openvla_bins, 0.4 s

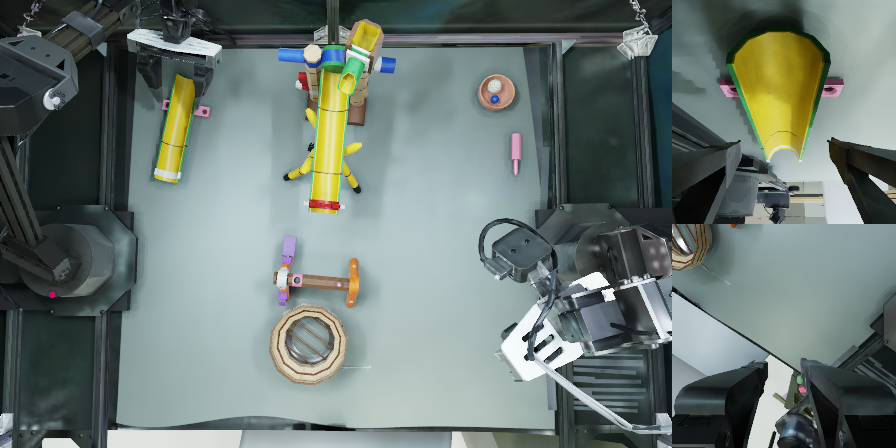R 235 146 572, -11 32 94, 83 -49 26, 25. L -290 -226 818, -14 74 66, 98 19 0, 61. Camera 854, 0 -7 -100

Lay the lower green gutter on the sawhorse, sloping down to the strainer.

128 128 128 128 128 128 107 128 128 129 128 128 128 254
